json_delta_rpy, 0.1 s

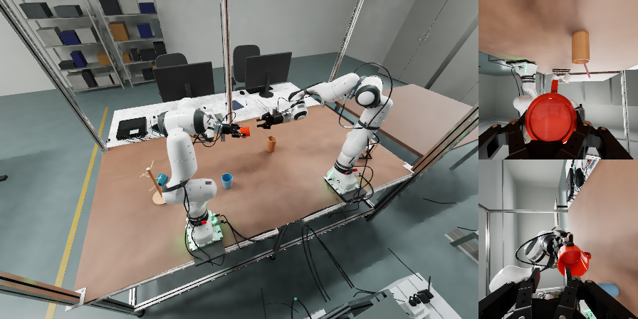R 433 -39 353, 19 97 -14, -3 -14 -99, 46. L 443 61 295, -26 -93 -25, 96 -27 1, 72. Camera -558 478 1093, 66 -25 -71, -35 -94 0

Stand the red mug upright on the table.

{"left": {"position": {"x": 0.6, "y": -2.9, "z": 0.0}, "rotation": {"roll": -0.1, "pitch": 0.3, "yaw": 0.6}, "grip": 0.36}}
